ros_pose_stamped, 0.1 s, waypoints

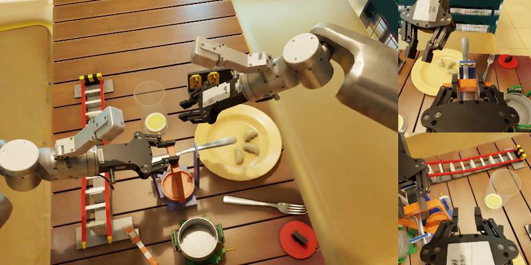R 496 32 226, 17 80 -58, 97 -22 -3, 24. L 415 81 214, 9 -96 -28, -100 -9 1, 28. Camera 113 78 809, 49 -9 -87, -18 -98 0
right_pose: {position: {x: 0.4963, y: 0.0324, z: 0.2262}, orientation: {x: -0.699, y: -0.548, z: -0.351, w: 0.297}}
right_gripper: {position: 0.0238}
left_pose: {position: {x: 0.4151, y: 0.0815, z: 0.2135}, orientation: {x: 0.595, y: -0.536, z: 0.439, w: 0.407}}
left_gripper: {position: 0.0278}

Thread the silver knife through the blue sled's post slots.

right_pose: {position: {x: 0.4759, y: 0.0183, z: 0.2296}, orientation: {x: -0.670, y: -0.573, z: -0.350, w: 0.317}}
left_pose: {position: {x: 0.4152, y: 0.0809, z: 0.2135}, orientation: {x: 0.595, y: -0.537, z: 0.440, w: 0.405}}
left_gripper: {position: 0.0000}
